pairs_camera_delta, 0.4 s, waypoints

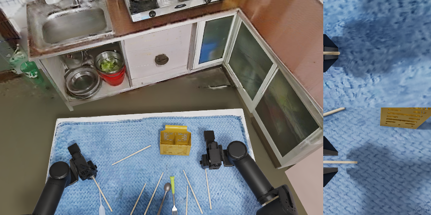R 224 289 1241, 0 45 89, 100 -5 2, 19. L -348 344 1270, 1 49 87, 82 -50 27, 5. Camera 1285, -1 -50 -87

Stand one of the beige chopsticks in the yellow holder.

R: rotation rx=+0.0 ry=+0.0 rz=-0.1 grip=-1 | L: position x=+95 y=-88 z=-77 rotation rx=+17.8 ry=+6.3 rz=+9.5 grip=-5
